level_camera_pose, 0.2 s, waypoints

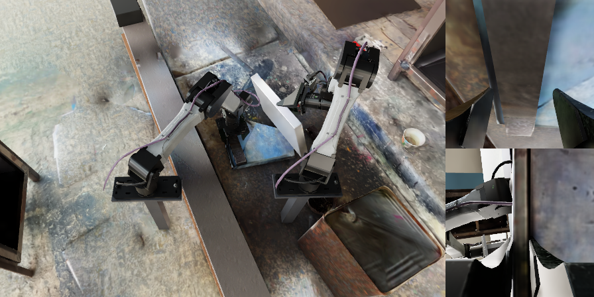R 244 933 737, -87 30 39, 34 94 4, 17. L 82 1192 739, 3 99 14, 95 -7 29, 73. Camera 1296, 2 86 50, 100 -3 0
R561733434413530539534594504017 L520798435503599514595493529073

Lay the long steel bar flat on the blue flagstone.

R560730434410522538527596506000 L520798434502599513595494529075
